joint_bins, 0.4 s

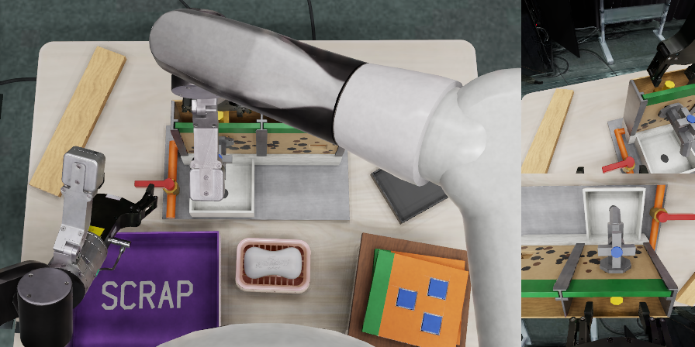R joints 96 -6 -121 -58 3 -24 61, 469 59 206, 12 0 -99, 3 100 0, 56. L joints -27 70 77 -127 -74 6 45, 360 197 172, 72 -18 -66, -24 -97 0, 68. Camera 145 -1 1092, 25 0 -97, -1 -100 0

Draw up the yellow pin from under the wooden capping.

119 128 132 132 118 128 128 208 128 128 128 128 128 128 128 253
